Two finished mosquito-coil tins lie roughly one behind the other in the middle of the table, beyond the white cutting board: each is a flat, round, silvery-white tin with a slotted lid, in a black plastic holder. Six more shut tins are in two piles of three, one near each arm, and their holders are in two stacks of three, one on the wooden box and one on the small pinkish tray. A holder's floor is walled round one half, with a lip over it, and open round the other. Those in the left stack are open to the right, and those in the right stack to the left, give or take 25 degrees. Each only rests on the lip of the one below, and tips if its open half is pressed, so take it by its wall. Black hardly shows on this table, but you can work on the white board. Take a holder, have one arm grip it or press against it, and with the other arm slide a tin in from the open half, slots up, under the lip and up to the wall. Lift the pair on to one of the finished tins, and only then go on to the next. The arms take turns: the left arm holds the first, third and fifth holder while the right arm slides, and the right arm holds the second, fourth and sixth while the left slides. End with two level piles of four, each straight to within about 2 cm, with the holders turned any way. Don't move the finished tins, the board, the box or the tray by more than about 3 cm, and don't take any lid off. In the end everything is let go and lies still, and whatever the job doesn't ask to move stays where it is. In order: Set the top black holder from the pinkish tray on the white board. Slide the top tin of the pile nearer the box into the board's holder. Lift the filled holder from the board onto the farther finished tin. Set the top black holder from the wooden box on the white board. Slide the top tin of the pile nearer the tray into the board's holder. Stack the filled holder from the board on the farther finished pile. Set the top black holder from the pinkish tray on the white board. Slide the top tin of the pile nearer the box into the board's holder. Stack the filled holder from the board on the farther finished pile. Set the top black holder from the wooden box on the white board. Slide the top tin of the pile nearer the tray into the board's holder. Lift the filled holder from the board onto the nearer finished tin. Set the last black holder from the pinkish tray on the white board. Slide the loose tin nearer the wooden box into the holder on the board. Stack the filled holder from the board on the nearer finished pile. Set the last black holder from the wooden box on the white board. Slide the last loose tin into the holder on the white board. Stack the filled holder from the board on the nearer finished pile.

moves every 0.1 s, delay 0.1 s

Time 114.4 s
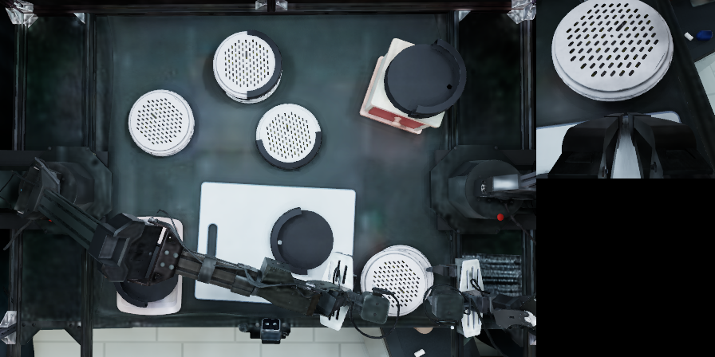C588 R587710197460591500500500400051 L547712198556582490518500598004

R487501502 L504501501
R492501501 L502500500
R491499501 L505497504
R490498502 L508494506
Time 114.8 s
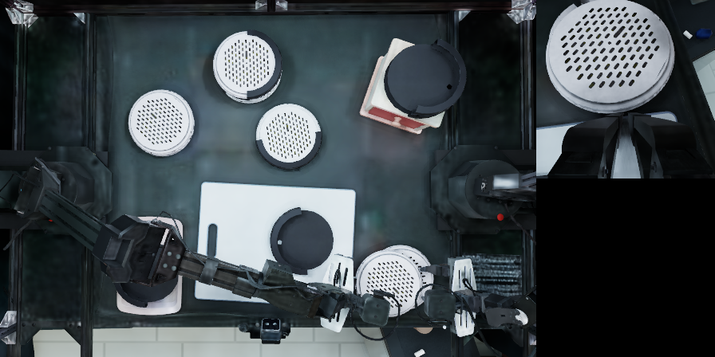C588 R585711197460592500501500400051 L547713197555583490518500598004

R489498503 L510492509
R489497502 L510492510
R487497503501503501500 L511491512
R486496502500503501500 L512489512500500497500
